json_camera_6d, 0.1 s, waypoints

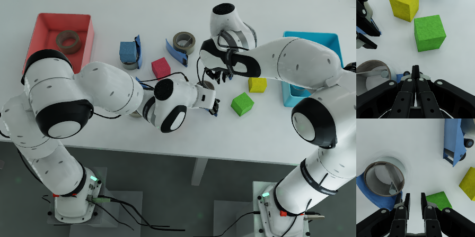R 171 -154 1261, 8 54 84, 96 -28 8, 21. L 149 -66 1236, 57 6 82, 42 84 -36, 0. Camera 1195, 1 -40 -92
{"right": {"position": [0.171, -0.154, 1.261], "rotation": [-0.277, -0.794, 0.541, 0.957, -0.276, 0.085], "gripper": 0.021}, "left": {"position": [0.149, -0.066, 1.236], "rotation": [0.704, -0.546, -0.454, 0.417, 0.836, -0.358], "gripper": 0.000}}

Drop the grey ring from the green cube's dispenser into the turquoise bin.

{"right": {"position": [0.149, -0.147, 1.280], "rotation": [-0.361, -0.736, 0.573, 0.929, -0.337, 0.153], "gripper": 0.021}, "left": {"position": [0.147, -0.066, 1.232], "rotation": [0.708, -0.545, -0.448, 0.415, 0.835, -0.360], "gripper": 0.000}}
